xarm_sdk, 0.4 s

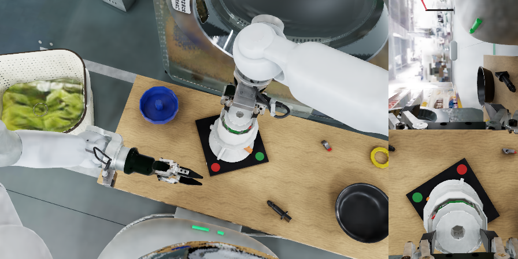R 468 4 371, -1 1 -100, 1 100 1, 56. L 299 60 285, -1 -100 0, 0 0 -100, 84. Camera 105 22 1264, 31 8 -95, 26 -97 0
right.set_servo_cartesian([467.6, 4.0, 371.4, 179.5, -0.4, 179.2])
right.set_gripper_position(492)
left.set_servo_cartesian([298.9, 60.4, 285.1, -90.1, 0.0, 179.2])
left.set_gripper_position(743)

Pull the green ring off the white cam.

right.set_servo_cartesian([451.5, -3.0, 404.3, 169.6, 0.0, 179.3])
right.set_gripper_position(368)
left.set_servo_cartesian([299.0, 60.2, 286.0, -90.0, 0.0, 179.2])
left.set_gripper_position(752)
